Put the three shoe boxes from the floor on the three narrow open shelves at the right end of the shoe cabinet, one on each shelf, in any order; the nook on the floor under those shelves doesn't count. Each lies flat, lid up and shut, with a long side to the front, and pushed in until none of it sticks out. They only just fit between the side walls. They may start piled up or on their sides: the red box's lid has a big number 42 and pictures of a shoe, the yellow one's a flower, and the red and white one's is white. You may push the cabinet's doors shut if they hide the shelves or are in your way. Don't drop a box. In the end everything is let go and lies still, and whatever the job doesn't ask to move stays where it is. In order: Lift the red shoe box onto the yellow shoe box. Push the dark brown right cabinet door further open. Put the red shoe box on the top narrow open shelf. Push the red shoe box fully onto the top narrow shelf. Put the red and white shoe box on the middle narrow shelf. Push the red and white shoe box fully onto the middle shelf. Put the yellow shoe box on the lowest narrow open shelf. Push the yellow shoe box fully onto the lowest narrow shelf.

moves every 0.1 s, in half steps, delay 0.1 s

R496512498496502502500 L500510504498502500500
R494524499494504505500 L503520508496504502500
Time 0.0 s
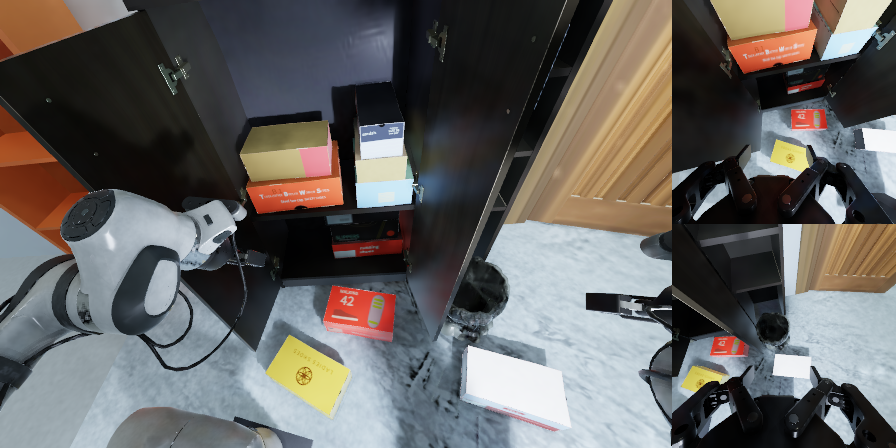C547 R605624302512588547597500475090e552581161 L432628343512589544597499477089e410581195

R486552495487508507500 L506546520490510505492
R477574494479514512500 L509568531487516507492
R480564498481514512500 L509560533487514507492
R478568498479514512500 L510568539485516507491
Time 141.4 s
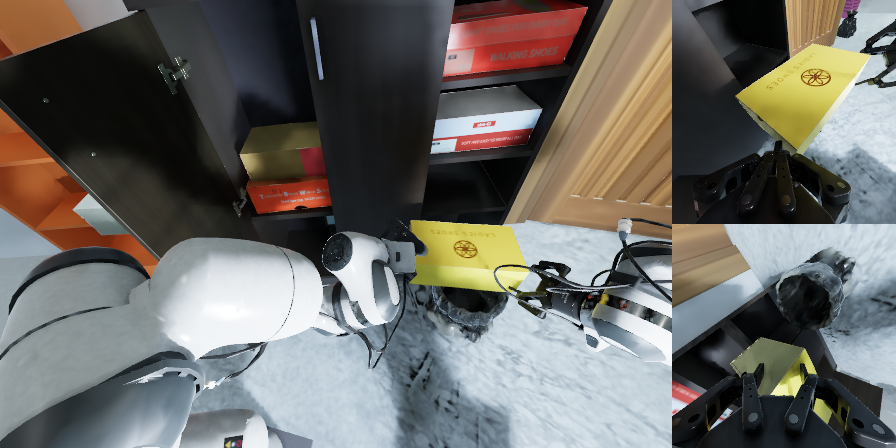C547 R604675351466556576447555436062e577555233 L533666361549575544556511418000e441556268

R450448523503486510500 L638452473504516480500
R459442534503488510500 L645448485506518479500
R447448533503486510500 L635452482504518480500
R458442544503488510500 L644448493508520479500
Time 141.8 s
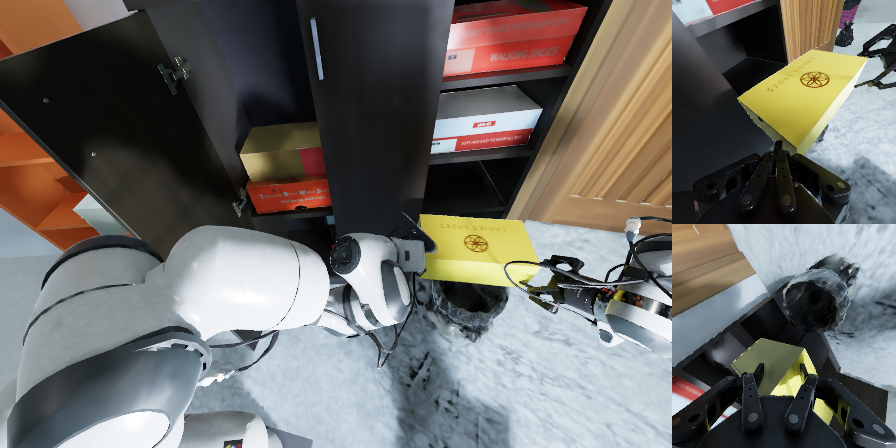C547 R610671352468556577446556437062e577555233 L539662363553571548555514418000e441558274

R450448543501486510500 L636456492506518481500
R449452559501486510500 L635458506506518481500
R444456569501486510500 L632462512505518484500
R438464574501486512500 L626464515503518484500
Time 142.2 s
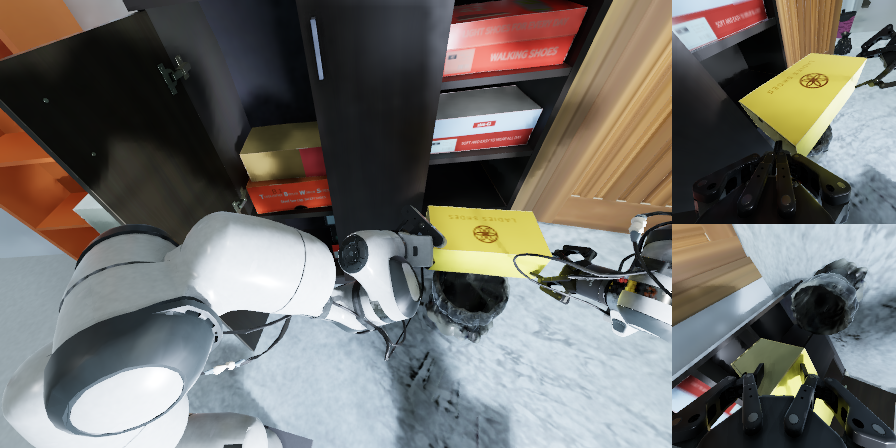C547 R616666356471556577446557438062e578555233 L545658368556565551554518418000e442560280

R430476565501484512500 L617470503501518486500
R421484563499484512500 L608474498499518486500
R415488562499484512500 L602476493499516488500
R411488560499484512500 L598476491497516488500
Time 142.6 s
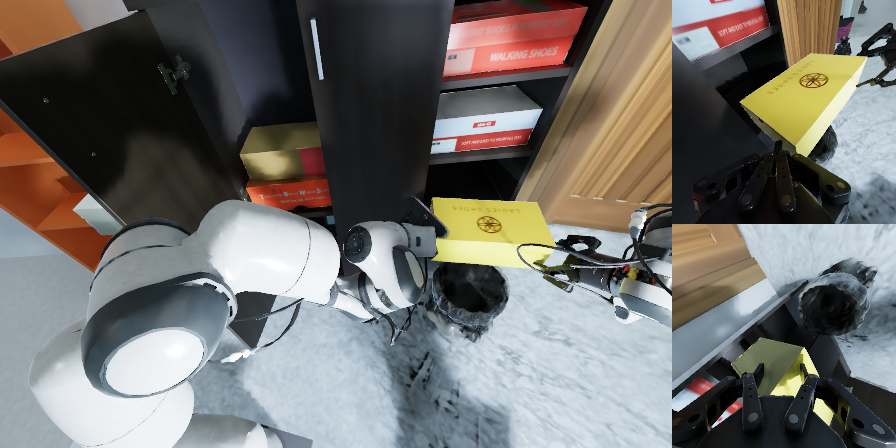C547 R619663362472556578445557439062e580556236 L549657375558563552553519418000e443562287

R409486558499484512500 L595476487497516490500
R409486555501482512500 L595476483497516490500
R410486552501482512500 L597476481497516490500
R412486550501484510500 L599478479495518490500
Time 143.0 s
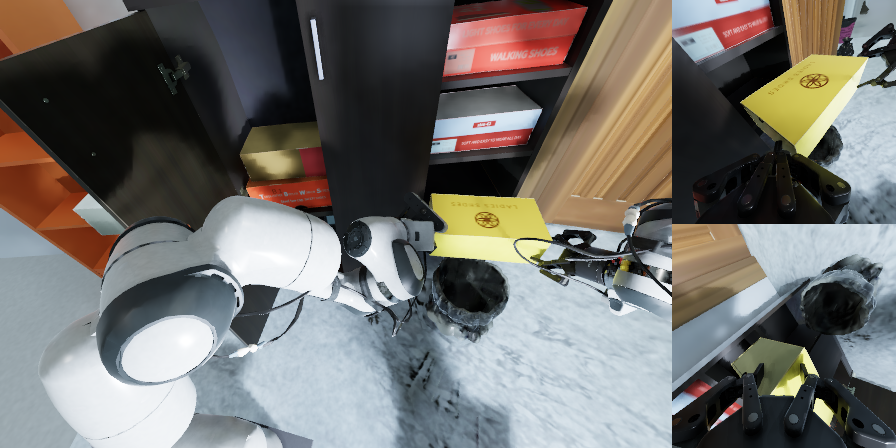C547 R619663365471556578445557439062e582556238 L549657379557562553554520418000e443563288

R412486548499484510500 L599478479495518490500
R409486542499484510500 L598478473495518490500
R409486538499484510500 L595478467495518488500
R411486532501484510500 L597480461495518488500
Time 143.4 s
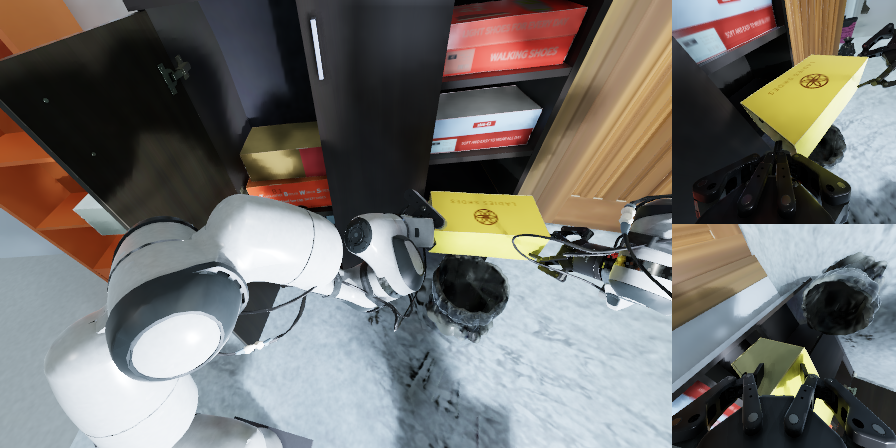C547 R619663368472556578445557439062e583557240 L549657381557562553554520418000e444564289

R408486530501482512500 L595480461493518489500e515510511
R408484530501482512500 L595478461493516489500e517510511
R406484531501482512500 L593478457493516489500
R406484529501482512500 L590480454493516491500
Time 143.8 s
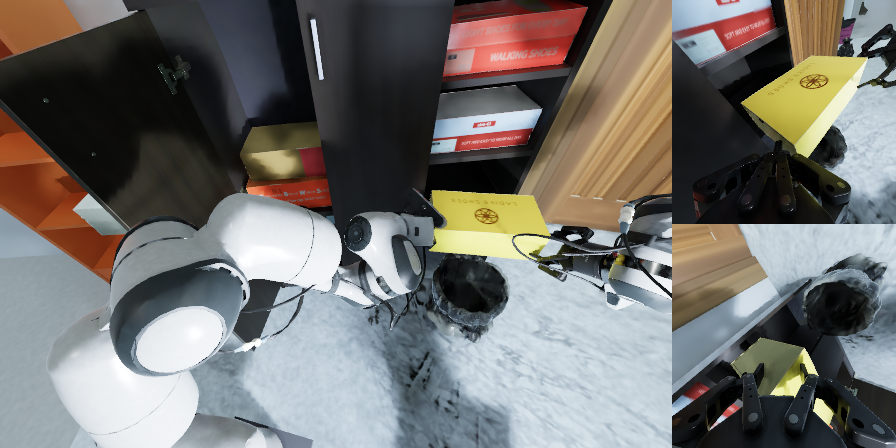C547 R620664368472556578444557439062e584557240 L550657382558562553553521418000e444564290

R406484529501482512500 L592480453493516491500
R406484529501482512500 L592480453493516491500
R407490533501484510500 L591488458493516491500
R409496536503484510500 L591494464493514491500
R410504550503486506500 L591508482493514491500
R414510566504488504500 L590518500493514491500
R416506588507486505500 L590512522495514490500
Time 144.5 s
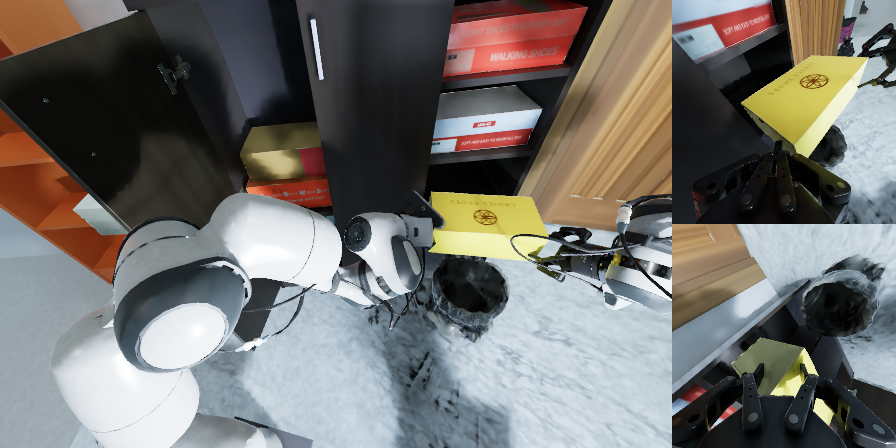C547 R619665369473557577445556439062e584558241 L549659383558563553553520418000e444565292

R415500602507484507500 L590504536495512490500
R418494612507484507500 L592494540497512490500
R422492614507484507500 L596488535497512490500
R423492607507480507500 L594484520497508490500
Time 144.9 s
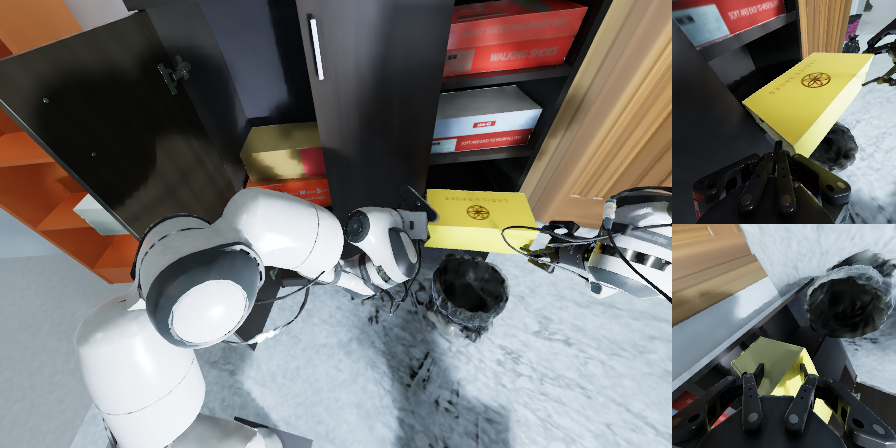C547 R618667378473557577446557438062e588560247 L548663393557563553555520419000e446569297

R423494597505476510500 L593484504495506490500
R428496589503472510500 L597484487495502490500
R431496581501470510500 L599482479493498489500
R426492567503474512500 L596480471493498489500
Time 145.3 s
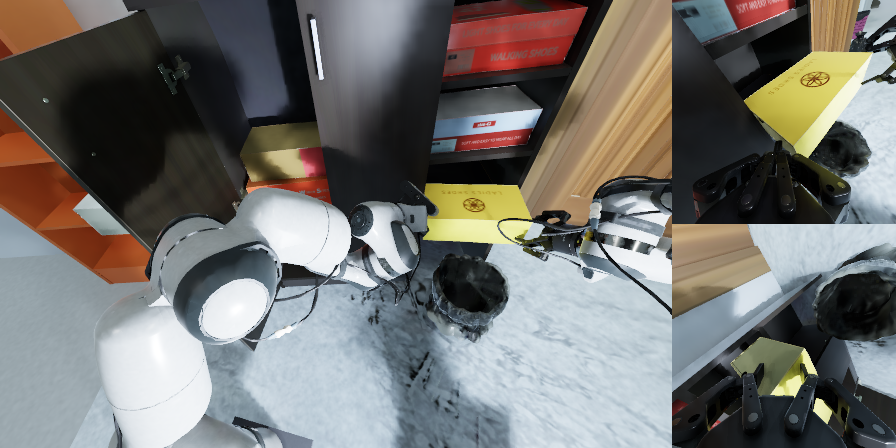C547 R620669387470557576449558437062e593564254 L549664399554563556557522421000e450571298

R423488559503474512500 L596478471493500489500
R420486551501476514500 L594476471493500487500
R420484547501474514500 L594474471493500487500
R417484542501478514500 L592474470493504487500
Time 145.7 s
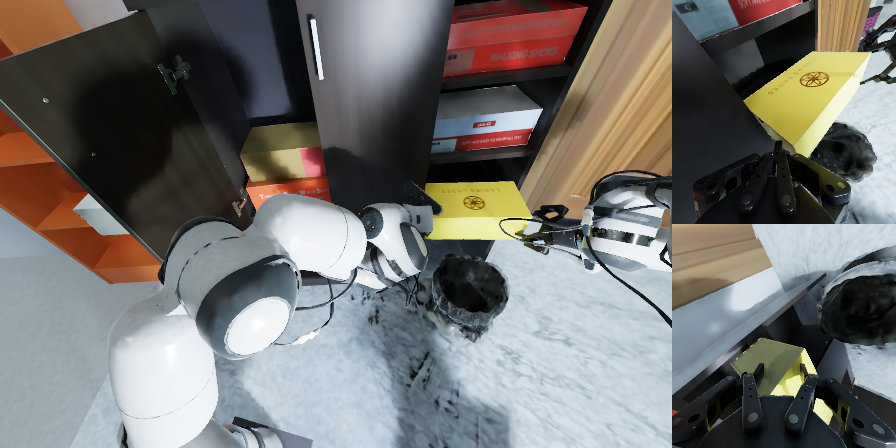C547 R622670393466557575453559434062e597568258 L551665400551563559561522424000e456572295

R417484540501478514500 L594474471495504486500
R417486540501478514500 L594474471493504487500
R417484540499478514500 L596476473493502487500
R417486542499476514500 L596476473493502487500
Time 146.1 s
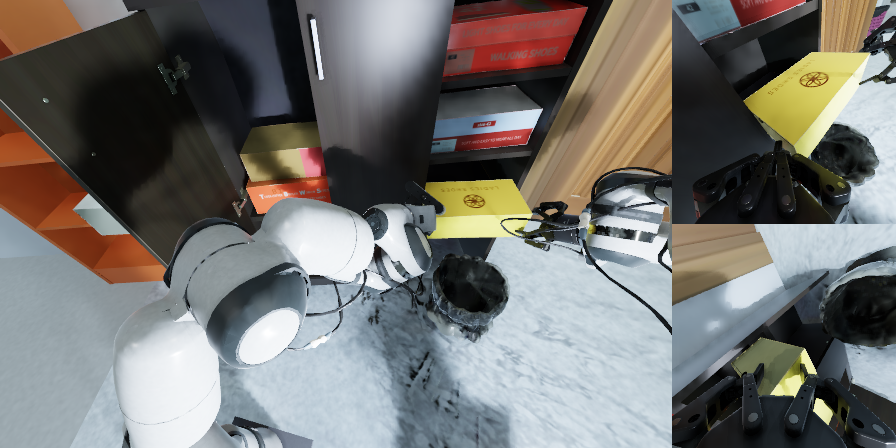C547 R623670395464557574455559433062e598569260 L551664400549562561563522426000e459572293

R417486536499478512500 L596476471495504486500
R414486530499482512500 L594476469495508486500
R412486524499484514500 L592476472493508487500
R409484520499484514500 L590476472493508487500
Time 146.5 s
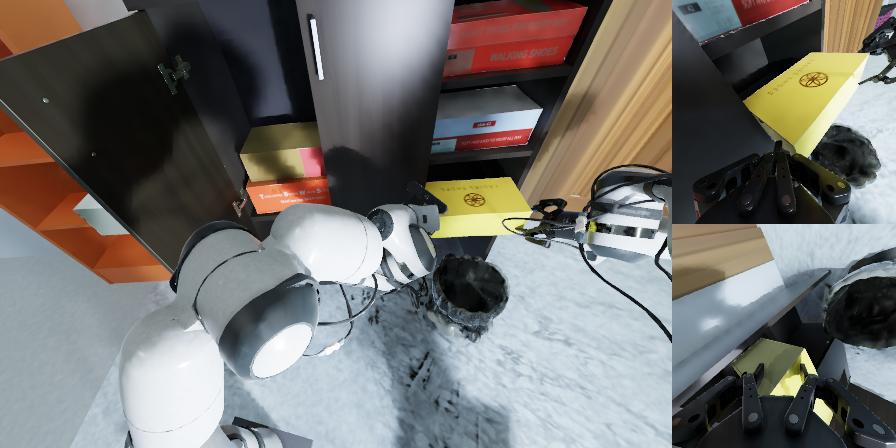C547 R624670398462557573457559432062e600571261 L552664400548562562565522427000e462573291

R409484518499484512500 L590476472493508487500
R411484518499484512500 L590478470495510486500
R411484518499484512500 L590478470493510487500
R411484518499484512500 L590478470493510487500
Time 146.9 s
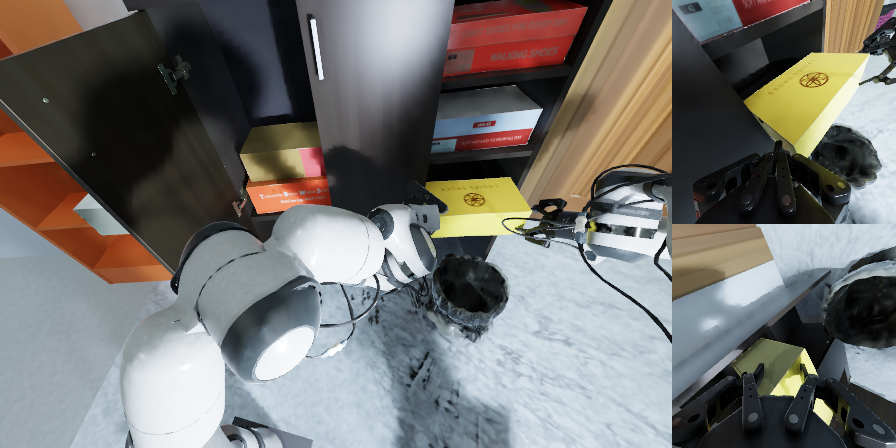C547 R624670398462557573456559432062e600571261 L552664401548562562565522428000e463573291

R409484518499484512500 L590476470495510486500
R411484518499484512500 L590476470495510486500
R418484524499484512500 L596478475495510486500
R424486529499484512500 L601478481495510486500
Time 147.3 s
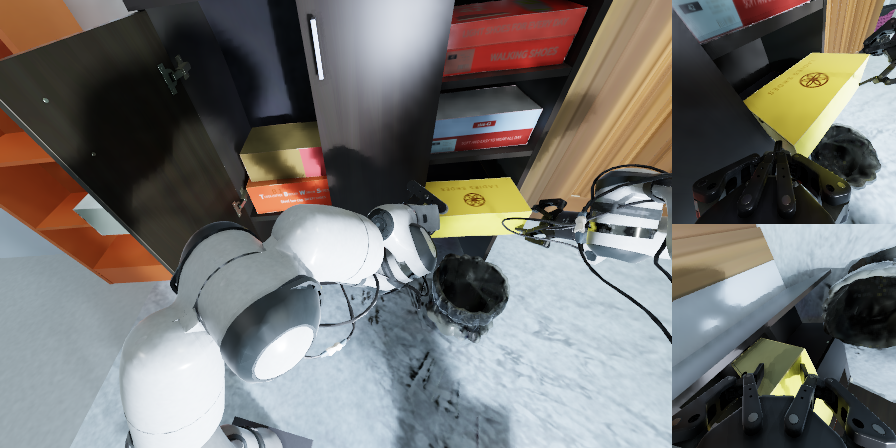C547 R624670398462557573456559432062e600571262 L552664401548562562565522428000e463573291

R424488545499484512500 L600480495495510486500
R423490557499484514500 L597482509495510488500
R420492570499484514500 L592484520495508488500
R421492576499484514500 L589484526495508488500
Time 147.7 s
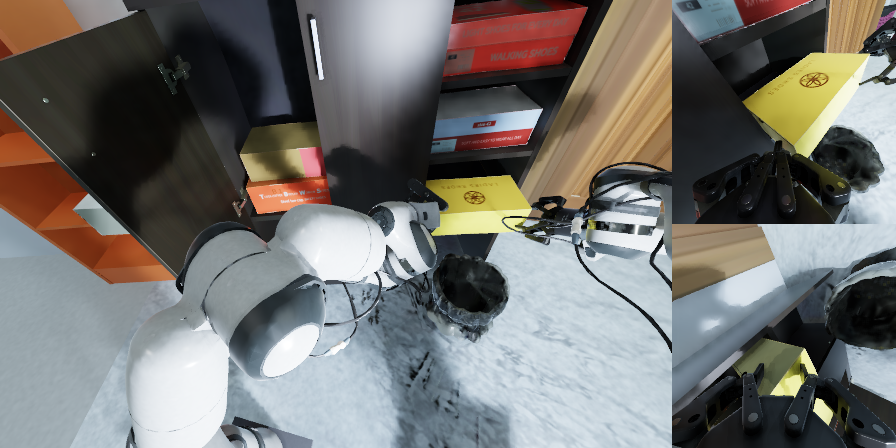C547 R624670401462557573457558431062e601573264 L553664404548562562565522428000e464574292

R423492575499484512500 L589484526495508486500
R424492575499486512500 L591484526495510486500
R424502565499486510500 L592494518495510488500
R423508557499488510500 L591500510493512489500
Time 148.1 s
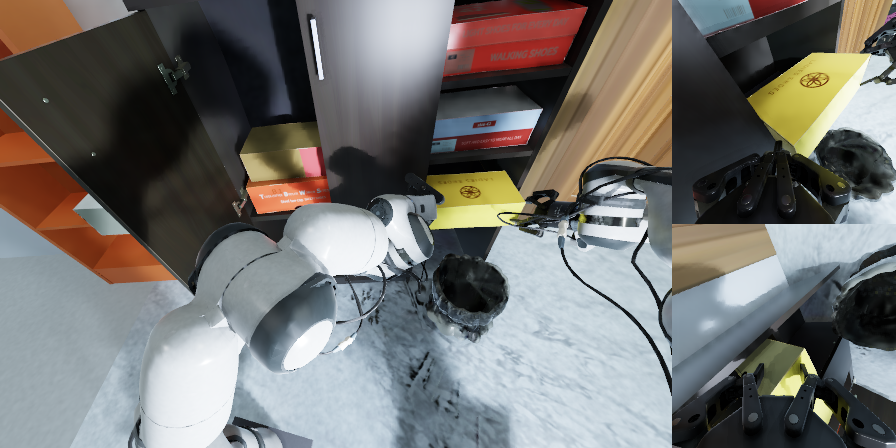C547 R624671409460556572457558431062e602578268 L552665411547562562566522428000e467578294

R424510545499488510500 L590504500493512489500
R425510537499488510500 L590502492495512488500
R424508529497488510500 L589500486495512488500
R424514525497488510500 L587502482495512488500
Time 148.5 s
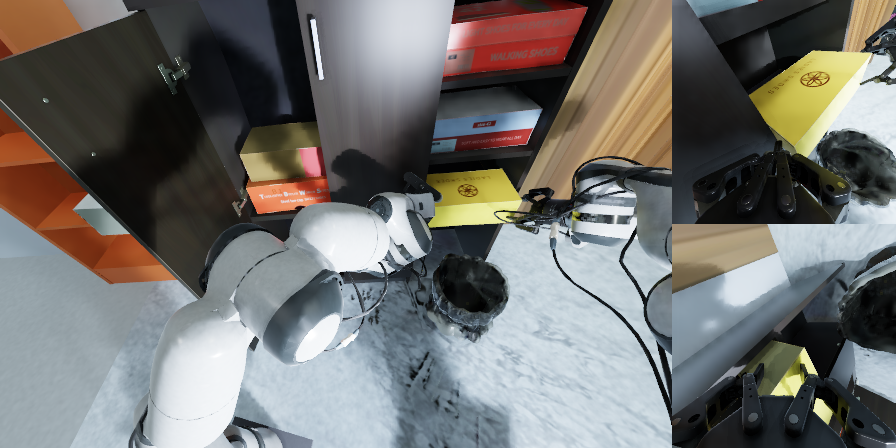C547 R624673413460556573457559431062e603581272 L553668415547563562567521429000e468580296

R424518521497488510500 L585506482495512490500
R423524519495488509500 L583512482495512492500
R423526519495488509500 L581514481495512492500
R421524517495488509500 L581512481495514492500
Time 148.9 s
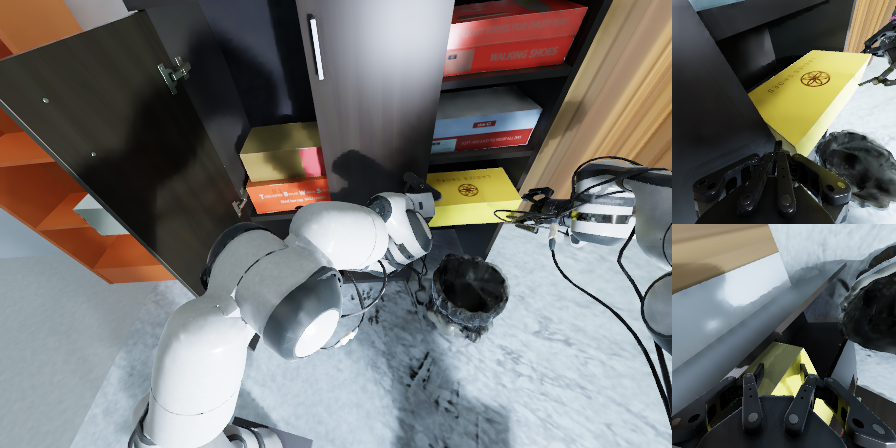C547 R625674414460555573457559432062e604582273 L553669416548563562567520428000e468581298

R421522515495488509500 L580508479495514492500
R421520515495488509500 L580504479495512492500
R421520513495488509500 L580502479497512492500
R421520513495488509500 L580502479497512492500
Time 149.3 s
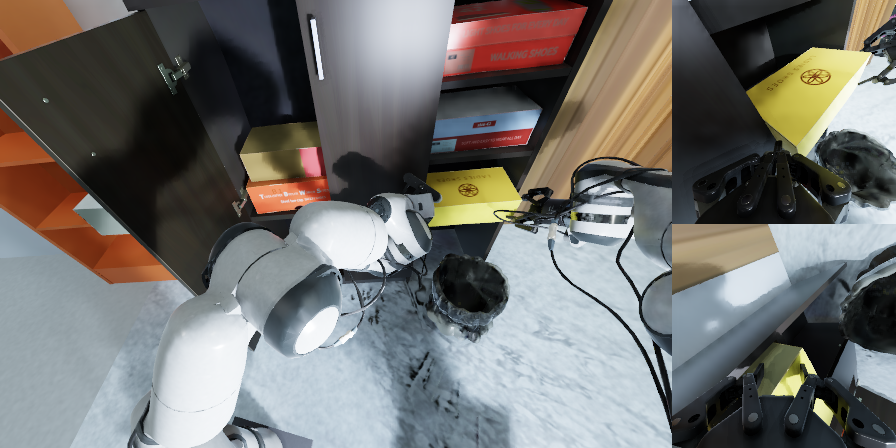C547 R625674414460555573457559432062e604583273 L553670416548563561567519428000e468582299

R421520513495488509500 L580502479497512492500
R421520513495488509500 L580502479497512492500
R421520513495488509500 L580502479495512492500
R421520513495488509500 L580502479495512492500
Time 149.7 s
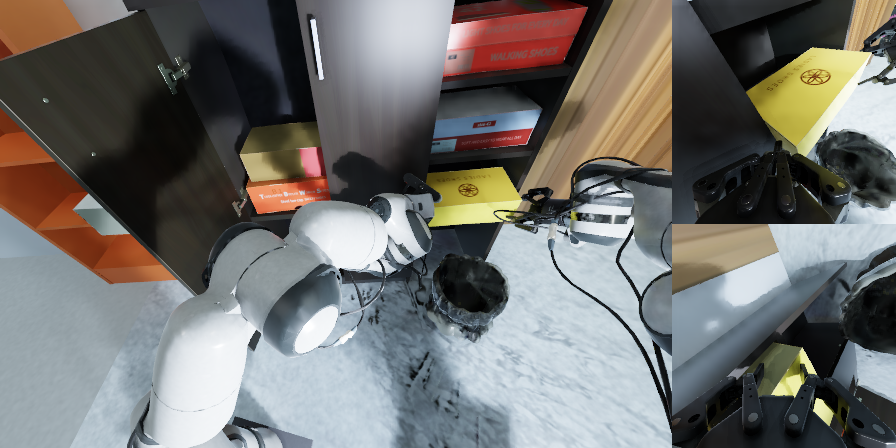C547 R625674414460556573457559432062e604583273 L553670416548563561567519428000e467582299

R447514515495492507500 L551498481497508494500
R473508514495498507500 L521494486498506496500
R473508514495498507500 L521494484498506496500
R499502516496502504500 L491492491498502498500
R526494518496506502500 L462488497498498502500
R528490518496506502500 L461488495
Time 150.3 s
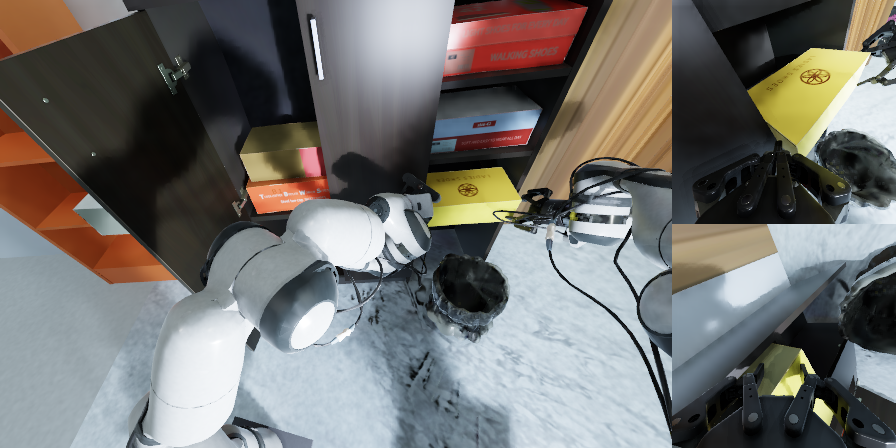C547 R625675415460556573456558431062e604583273 L552670416548563561567519428000e466581300

R527490488496506502500 L467488465
R516492456498504502500 L478486434
R506492435 L486488415
R500486412 L487488401
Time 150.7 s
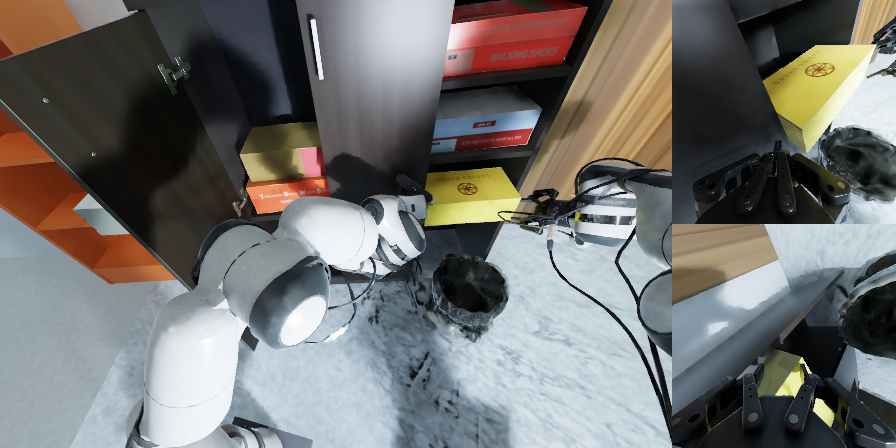C547 R629676413462557573456558432062e604582272 L547670415546563562568520429000e463579300

R497478396 L483490397
R494474394 L481490399
R464470413501506506485 L479492398
R434470436501512506485 L478494394
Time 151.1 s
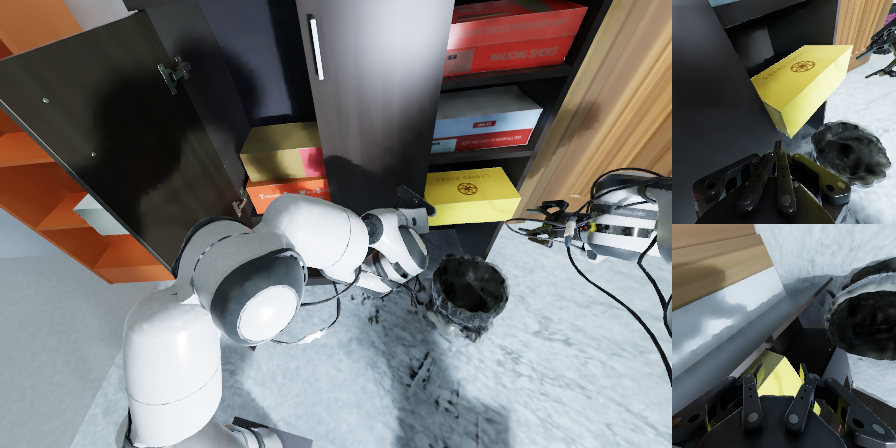C547 R630677401463558573455558432061e603577267 L546670402547563562567520429000e456575300

R422472455500514504487 L479494401
R408476478500516502478 L483494427
R403476495500518500478 L488492455e489472465
R404476505500518500481 L492488477e495478468
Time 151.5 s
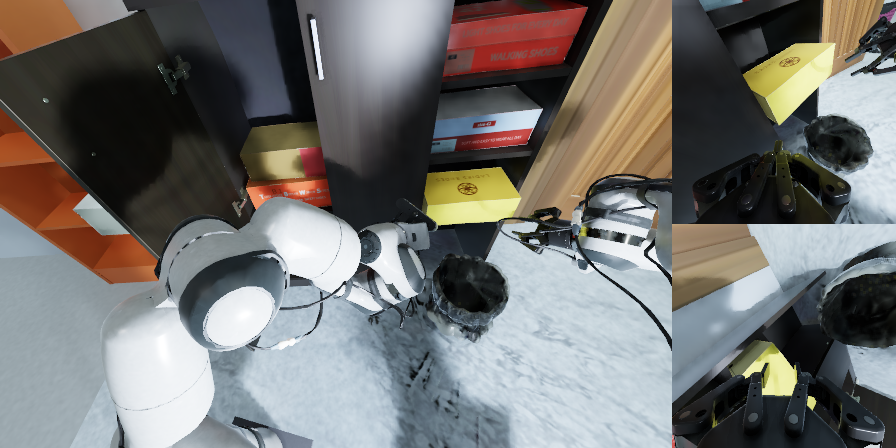C547 R621675396466557575450557435036e598571262 L544671391547563562567520428000e452571297

R405478515500518500479 L495488486
R407478520500518500482 L497490486
R416478524502518500481 L503490484
R427480541502514502489 L505492484
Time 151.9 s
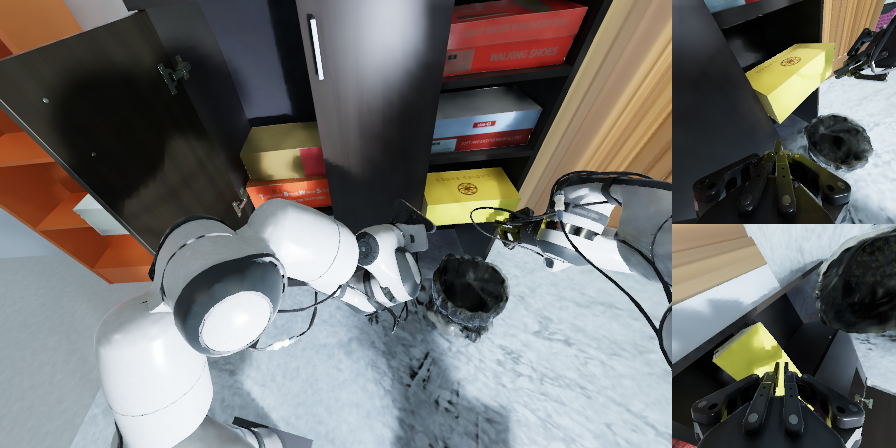C547 R606674398473557577445557439009e591569262 L543670390547563562567520429000e452570296

R437478558502512502493 L503494488
R456478566502510502494 L499498494
R468484585502508504500
R473494601503508506500 L498504502
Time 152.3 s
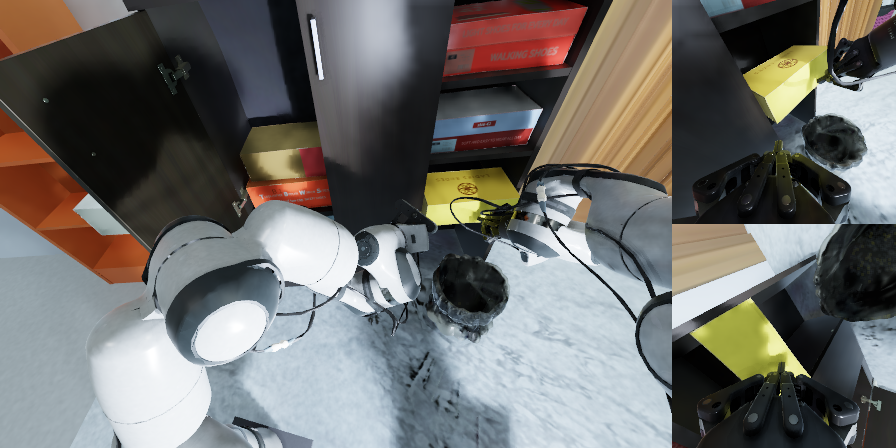C547 R595672403477558578444558440000e587569265 L543669388547563561567519428000e452569293

R483498596503508506500 L500504504
R489502597501506506500 L502502504
R494502593501506506500 L502502502e505500493
R496498589501506506500 L502502502e507498493
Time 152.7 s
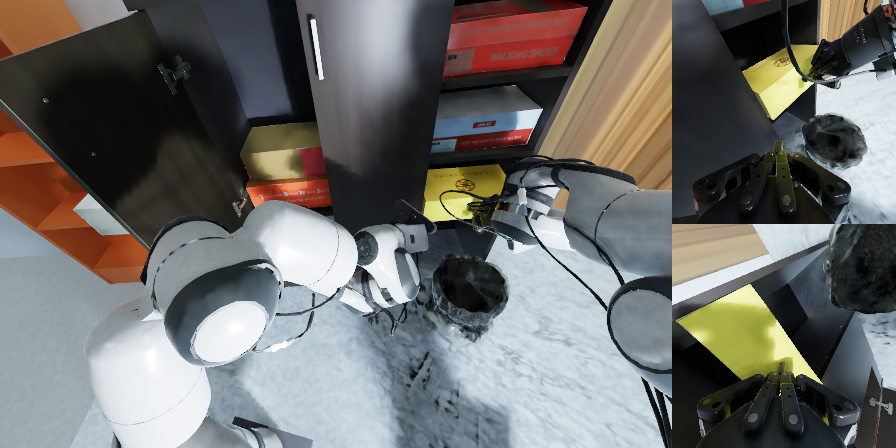C547 R592672414477558579444558441000e587574271 L543669388547564561567519428000e452569293

R498496570501506506500
R500494562500506504500
R501492556500506504500 L502496498
R501490552500506504500 L500496498
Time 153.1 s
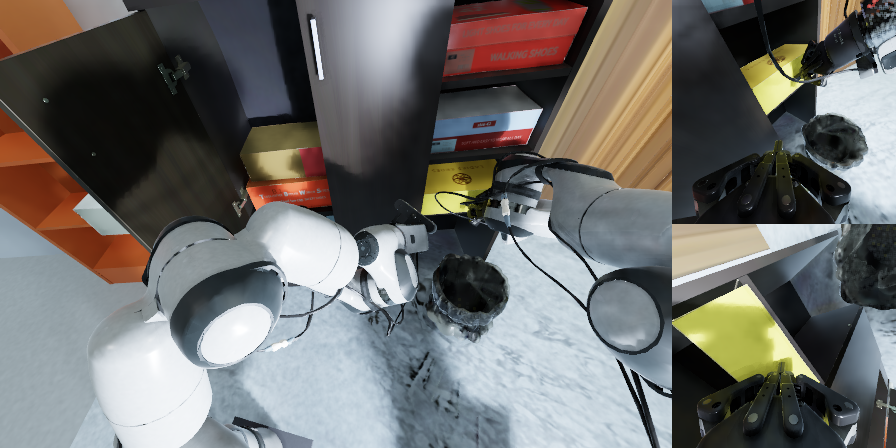C547 R592673422477558578443558441000e588579277 L543670389547564561567519428000e453569293

R500492548502506504500
R500492546502506504500
R500494542500506504500
R502494542500504504500
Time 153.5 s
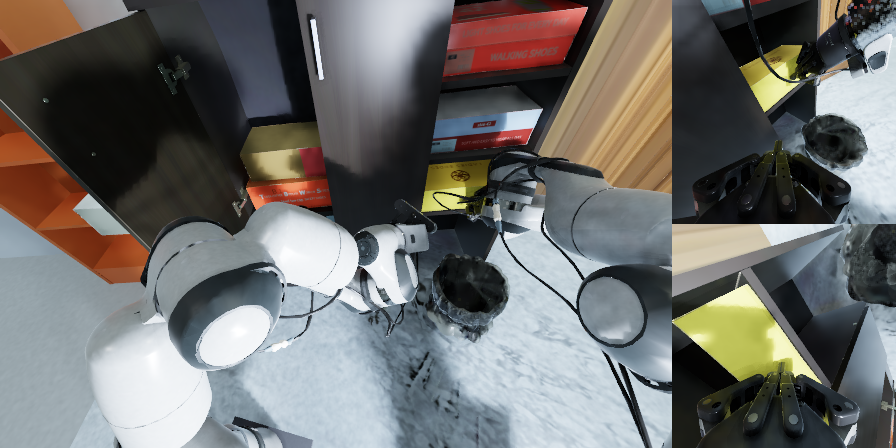C547 R592672426477557579443558442000e588582279 L543669388547564561567519428000e453568292

R500494542500504504500
R499494536500504504500
R499494530500506504500
R498494524500506504500
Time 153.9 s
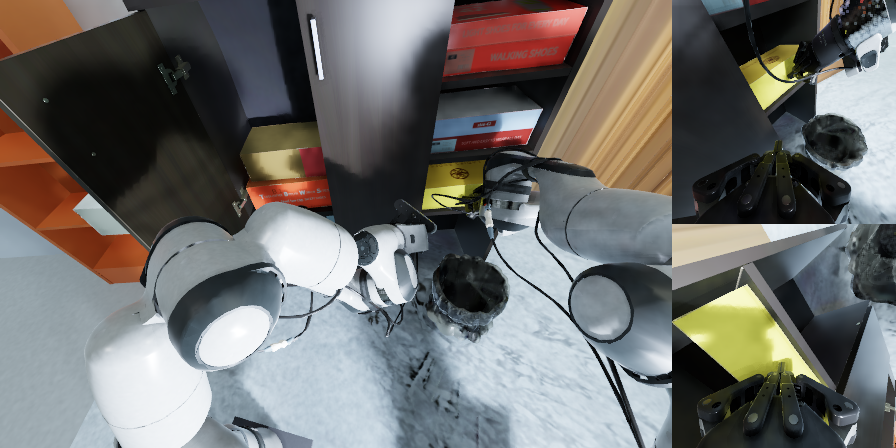C547 R592672429477558579443558441000e587583281 L543669388547564561567519428000e453568292

R500492522500504504500
R500492520500504504500
R500492520500504504500
R500492518
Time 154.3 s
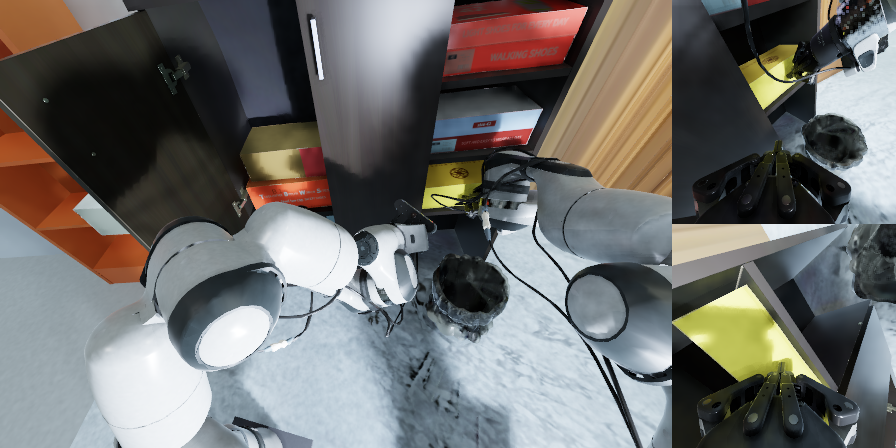C547 R592672430478558579443557442000e587584281 L543669388547564561567519428000e453568292

R499496512
R499498508
hold
hold
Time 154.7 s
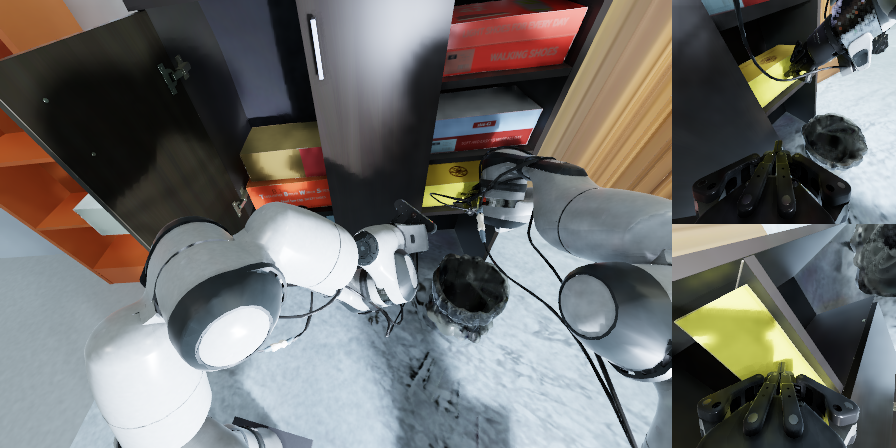C547 R592672432478557579441557443000e586585282 L543669388547564561567519428000e453568292

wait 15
R501500486
R504500476
R509500447
R515494420
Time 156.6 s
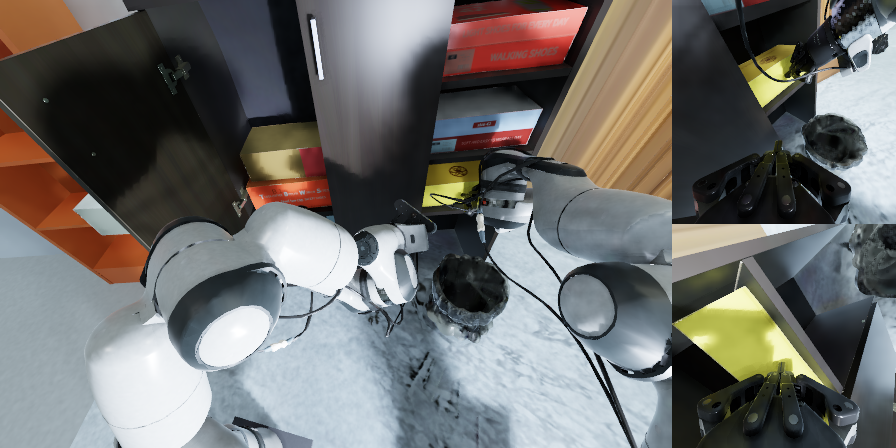C547 R592673431478558579441557442000e586585282 L543669388547564561567519428000e453568292

R513488424
R512480413504498500540 L502500502500500500540
R507476405504496502540 L502500502500500500540
R505478401504496502540 L502500502500500500540
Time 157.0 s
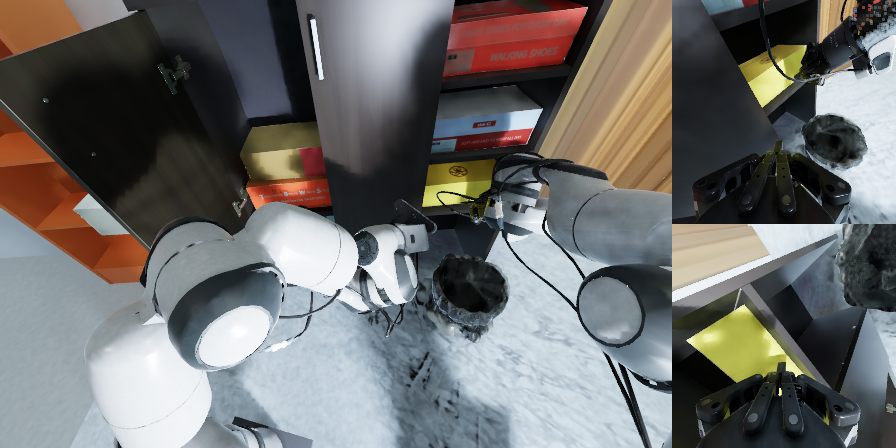C547 R596674422480558579440556443009e588580278 L543669388547564561567519428007e453568292

R503480419504496502527 L502500502500500500528
R499480428504496500540 L502500502500500500540
R496480436504496500540 L500500502500500500540
R495482442504496502540 L500500502500500500540
